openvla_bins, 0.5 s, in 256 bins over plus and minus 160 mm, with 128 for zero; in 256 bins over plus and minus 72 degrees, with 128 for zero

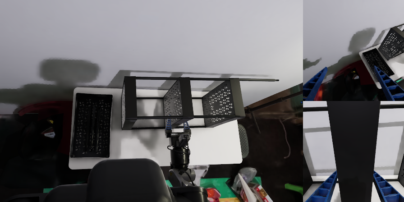R 127 83 1080, -5 -96 26, 98 0 19, 68. L -530 70 568, 18 -59 78, 92 38 8, 101. Camera 1196, 18 -26 -95

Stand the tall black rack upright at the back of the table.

128 106 134 128 128 128 158 128 128 128 128 128 128 255
